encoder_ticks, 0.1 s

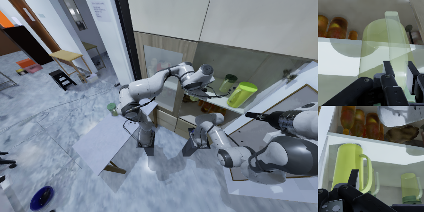R joints 9 -92 5 -92 -18 39 7, -164 -380 661, 62 -16 -76, 26 97 0, 89. L joints -52 -25 -23 -115 13 111 -54, 171 -176 533, 44 -20 -87, 41 91 0, 21. Camera -454 136 1104, 63 2 -78, 2 -100 -1
2154,1006,2105,999,1839,2492,2122,89,1456,1766,1789,744,2199,3306,1430,21

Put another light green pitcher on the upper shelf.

2154,1006,2105,999,1839,2492,2122,89,1489,1995,1761,977,2290,3295,1445,0
